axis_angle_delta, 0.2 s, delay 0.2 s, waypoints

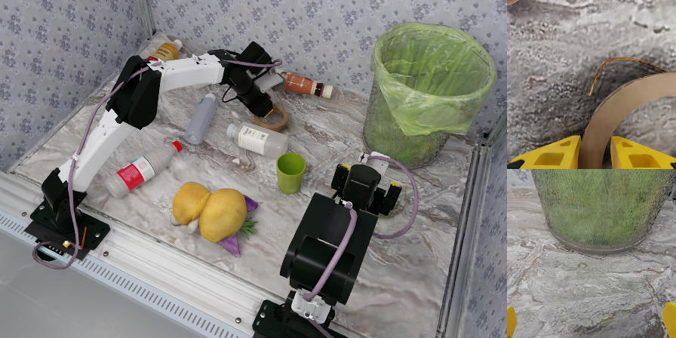R 375 -321 96, 92 -7 -39, -7 -100 2, 93. L 548 35 23, 41 -26 -87, -52 -85 1, 17. Camera -248 -322 878, 54 27 -80, 44 -90 -1

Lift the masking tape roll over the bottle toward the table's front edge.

right position: 0.0 0.0 0.0
left position: 0.3 -0.1 9.0; rotation: -0.52 -0.85 0.00 7.7; gripper: 0.0
